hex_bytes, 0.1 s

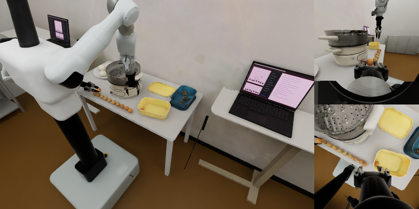R -177 753 925, -1 100 0, 100 1 -5, 71. L -498 838 1092, 93 30 -19, -20 1 -98, 36. Camera 913, 0 68 74, 100 0 0

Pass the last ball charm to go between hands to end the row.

8048207F08098077FF1CC7B27D47597DA7FA814BC4
